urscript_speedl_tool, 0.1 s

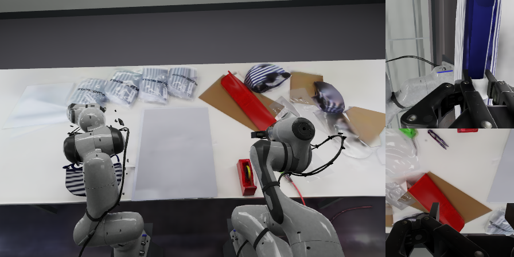R 313 808 515, -1 87 49, -100 -1 -1, 89. L -584 1060 501, 6 40 -91, -1 92 40, 24. Camera 1205, -2 82 57, 100 2 0

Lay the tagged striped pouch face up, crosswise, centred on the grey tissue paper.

speedl(in_tool([0.000, 0.000, 0.000, 0.00, 0.00, 0.00]), a=5) # right
rq_move(0) # right
speedl(in_tool([0.002, -0.005, 0.002, -0.01, 0.05, 0.02]), a=5) # left
rq_move(255) # left
